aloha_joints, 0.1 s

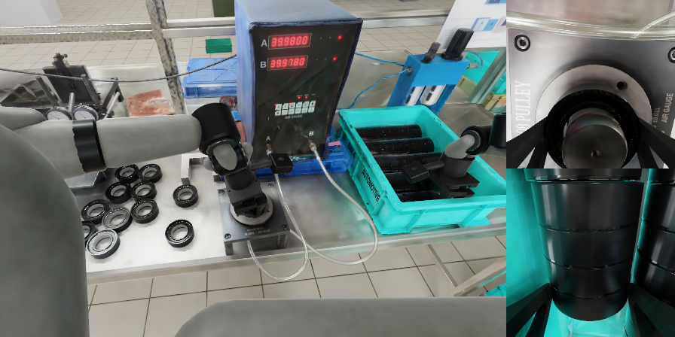R joints -58 62 -70 -76 -6 -1 -68, 457 -399 61, -14 -1 -99, 99 8 -14, 63. L joints -56 47 -69 -120 35 62 -25, 418 63 100, 7 -25 -97, -97 -26 0, 67. Torso joints 709. Base. Camera 66 62 564, 70 -1 -71, -1 -100 0
[-0.974, 0.821, -1.209, -2.091, 0.603, 1.088, -0.438, 0.74, -1.004, 1.084, -1.220, -1.330, -0.104, -0.015, -1.185, 0.70, 0.709, 0.000, 0.000, 0.000]

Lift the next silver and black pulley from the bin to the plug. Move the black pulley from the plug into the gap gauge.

[-0.980, 0.823, -1.207, -2.095, 0.609, 1.095, -0.439, 0.64, -1.018, 1.093, -1.218, -1.337, -0.098, -0.016, -1.199, 0.58, 0.709, 0.000, 0.000, 0.001]
